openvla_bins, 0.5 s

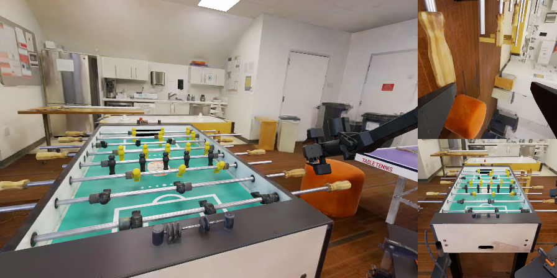R 425 60 849, -22 18 96, -11 -98 16, 83. Camera 431, 6 -97 -25

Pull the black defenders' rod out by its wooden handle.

125 128 133 135 132 131 250
